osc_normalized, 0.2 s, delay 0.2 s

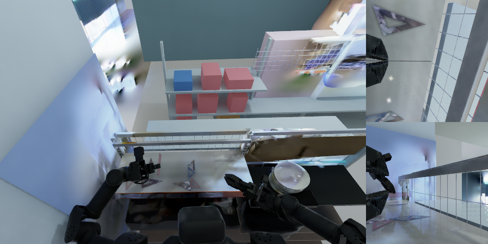R 381 -188 130, 56 83 1, 0 1 -100, 26. L 485 223 85, 57 -28 -78, 0 -94 34, 2. Camera -51 34 1037, 70 2 -72, 0 -100 -3

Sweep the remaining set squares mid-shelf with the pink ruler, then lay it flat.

[-0.016, -0.012, -0.006, 0.002, 0.000, 0.004, 0.44, 0.037, 0.341, -0.060, 0.127, -0.002, -0.003, 1.00]
